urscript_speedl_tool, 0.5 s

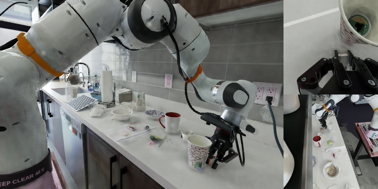R 290 381 520, -38 91 -17, -41 0 91, 27. Camera 396, 1 21 98, 100 -3 0

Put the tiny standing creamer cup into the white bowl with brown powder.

speedl(in_tool([0.004, 0.004, -0.069, 0.00, 0.00, 0.00]), a=5)
rq_move(181)
